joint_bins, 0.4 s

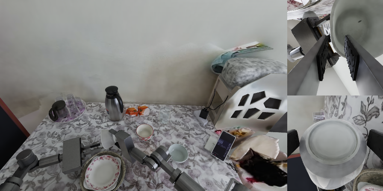R joints 130 -102 -137 -57 20 22 92, 553 175 103, 67 67 -32, -22 -23 -95, 94. L joints -92 -78 89 -81 -103 73 -74, 490 255 101, 35 -94 -2, 93 34 16, 20. Torso joints 257. Base. Camera 56 1 798, 80 0 -61, 0 -100 0

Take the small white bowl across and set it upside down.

162 143 87 127 157 132 105 211 129 129 128 127 128 128 127 54 128 128 128 128
